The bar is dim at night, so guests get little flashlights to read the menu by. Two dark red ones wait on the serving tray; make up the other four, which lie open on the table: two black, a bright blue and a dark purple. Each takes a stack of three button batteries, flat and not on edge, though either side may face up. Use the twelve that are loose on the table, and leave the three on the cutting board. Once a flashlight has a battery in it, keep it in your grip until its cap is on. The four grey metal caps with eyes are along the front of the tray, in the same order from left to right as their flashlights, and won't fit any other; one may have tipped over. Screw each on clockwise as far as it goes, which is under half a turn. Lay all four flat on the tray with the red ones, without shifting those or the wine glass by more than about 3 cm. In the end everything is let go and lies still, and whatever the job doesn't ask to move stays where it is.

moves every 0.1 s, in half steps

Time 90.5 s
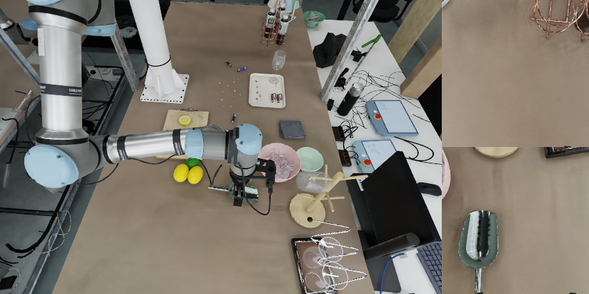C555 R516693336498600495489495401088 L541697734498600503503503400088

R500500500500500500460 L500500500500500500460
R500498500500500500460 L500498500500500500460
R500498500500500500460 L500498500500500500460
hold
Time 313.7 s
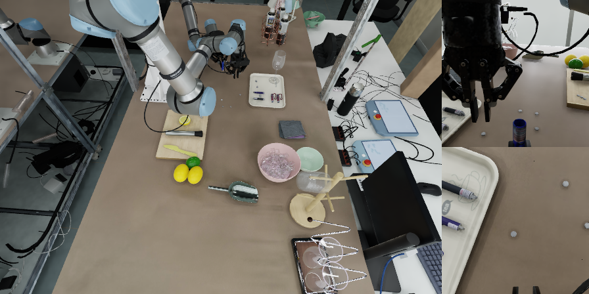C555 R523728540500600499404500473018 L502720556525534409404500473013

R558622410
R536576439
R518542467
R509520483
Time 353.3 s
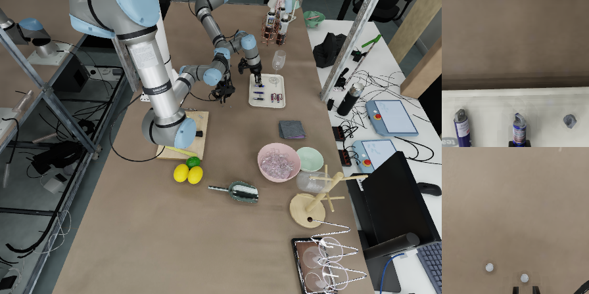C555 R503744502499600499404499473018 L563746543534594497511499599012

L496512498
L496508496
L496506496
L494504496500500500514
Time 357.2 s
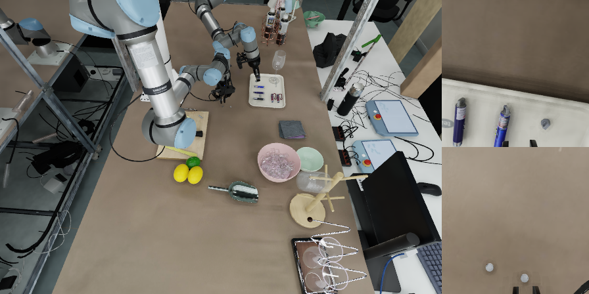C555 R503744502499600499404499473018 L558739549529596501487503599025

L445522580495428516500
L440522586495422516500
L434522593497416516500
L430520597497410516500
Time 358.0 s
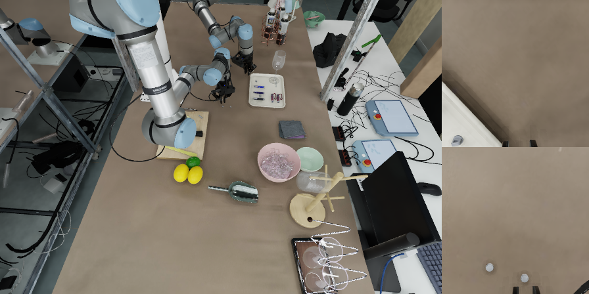C555 R503744502499600499404499473018 L542743571511598513425500566025

L419506606509398507500
L419504604511398507500
L419500602512400505500
L418498598514402503500
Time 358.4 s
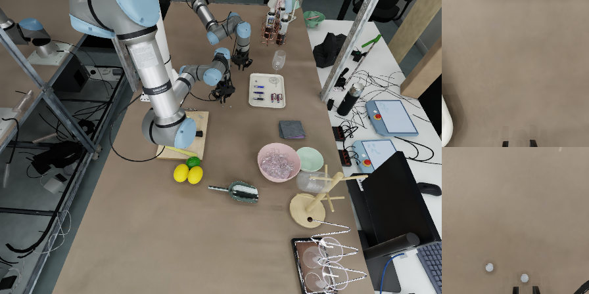C555 R503744502499600499404499473018 L533744582501598520404495529025

L420494596516406501500
L424492591516408501500
L427490585516414499500
L431490579516420499500
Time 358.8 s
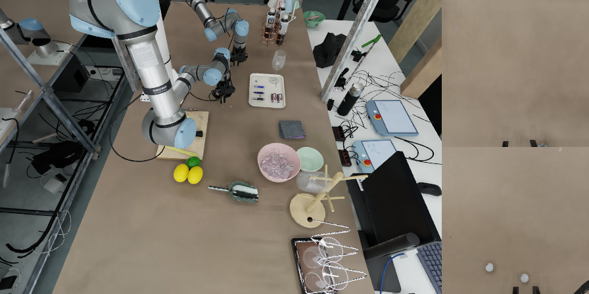C555 R503744502499600499404499473018 L524743593492597525401495491025

L437488572518426499500
L442488564516434499500
L450488557516442497500
L457490549514452497500
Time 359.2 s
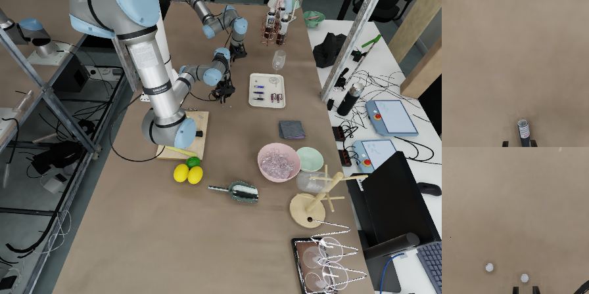C555 R503744502499600499404499473018 L517742600486595528406496465025

L466492538512462497500
L476494530508472499500
L483496519506482500500
L491498513504490500500
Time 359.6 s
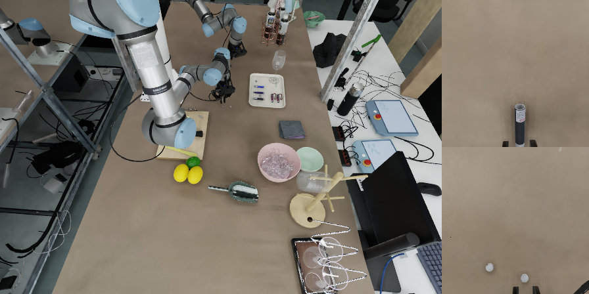C555 R503744502499600499404499473018 L514741604483594529413499451025

L495498508502494500500
L496500506
L498500506
L498500504
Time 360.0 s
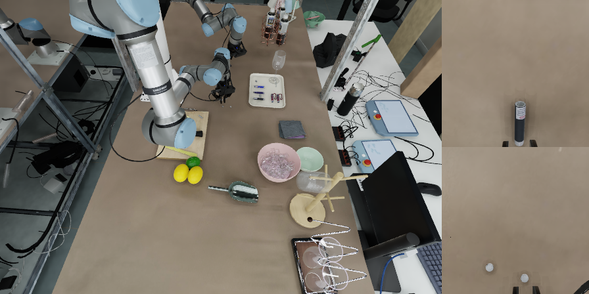C555 R503744502499600499404499473018 L513740605482594530414500449025

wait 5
L500506498
L500514498500502500500
L498518498
L498524498500504500500
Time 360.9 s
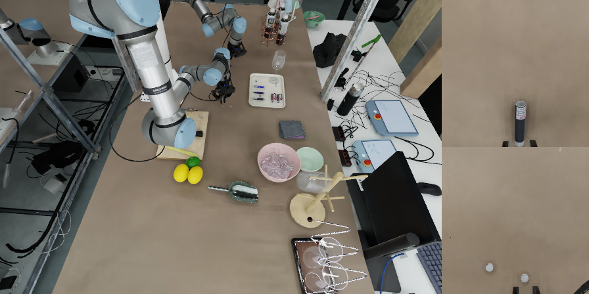C555 R503744502499600499404499473018 L513741605482594530414500449025

L496524498
L498524498
L498522498
L498520500
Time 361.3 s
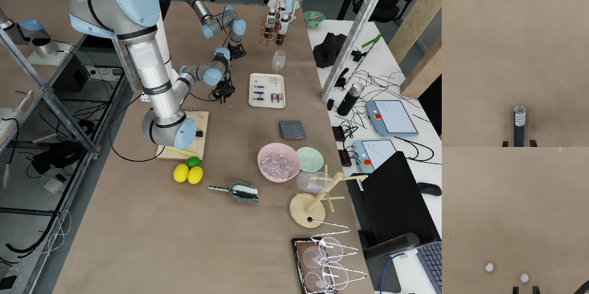C555 R503743502499600499404499473018 L513744605483594530413500450025

L498518500
L498516500
L498516500
L498514500
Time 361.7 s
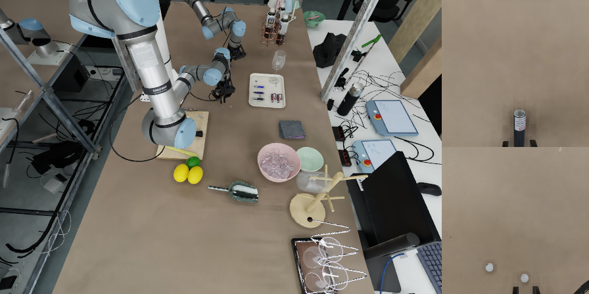C555 R503743502499600499404499473018 L513745605483594530413500451025

L498512500
L498512500
L498512500
L498512500
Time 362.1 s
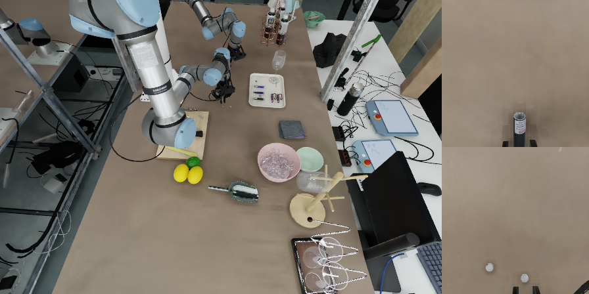C555 R503743502499600499404499473018 L513746605483594530413500451025

L500512500
L500510500
L500510500
L498510498
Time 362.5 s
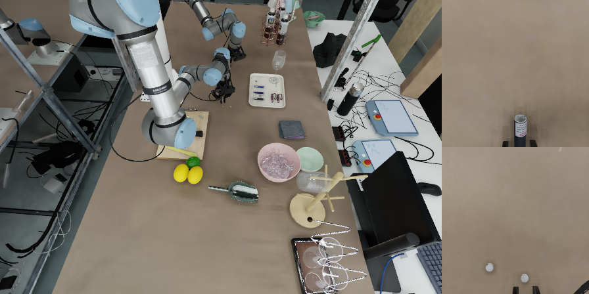C555 R503743502499600499404499473018 L513748605483594530413500451025

L498510498
L498510498
L498510498
L500508498
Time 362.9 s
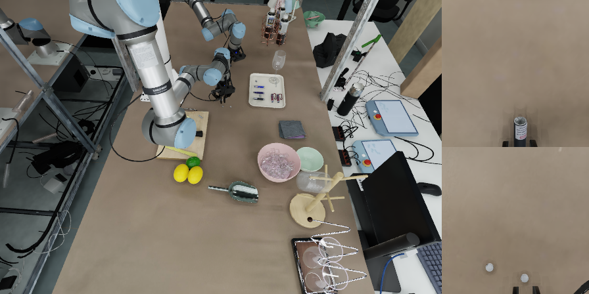C555 R503743502499600499404499473018 L513749605483594530413500451025

L500506498
L500504498500500500475
L500504498500500500475
L500502496500500500475
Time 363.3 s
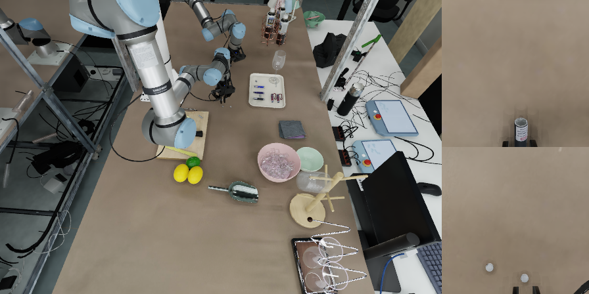C555 R503743502499600499404499473018 L513749605483594530413500451021

L498502496
L498500498500500500483
L498500498500500500489
L498500500500500500489
L498500500500500500489
L499496490494504496490
L497482460477514487490
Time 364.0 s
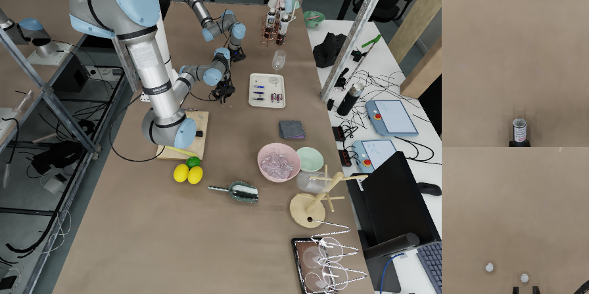C555 R503743502499600499404499473018 L513749605483594530413500451012

L493456422458524475490
L487422391439530464490
L480396377431532460490
L479396389437526464490
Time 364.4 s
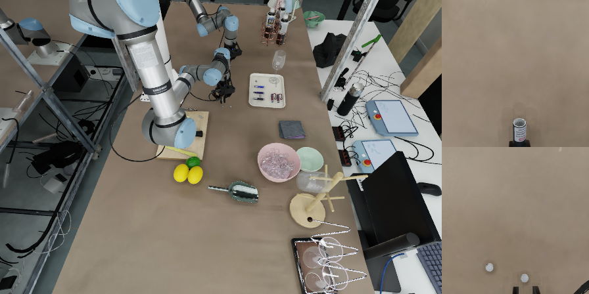C555 R503743502499600499404499473018 L512742593498599510408502461012

L481416421454518475490
L487444453471512484490
L492468476483506491490
L497482490492504497490
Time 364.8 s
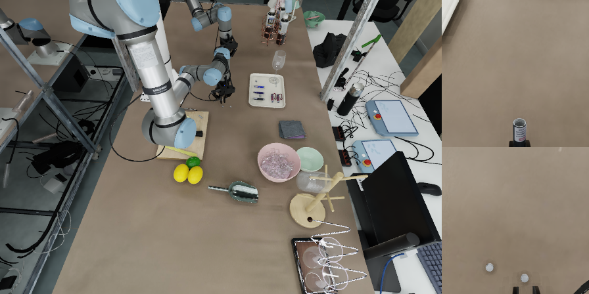C555 R503743502499600499404499473018 L510734585506600494406504466012

L498492496
L500494500
L500498500
hold
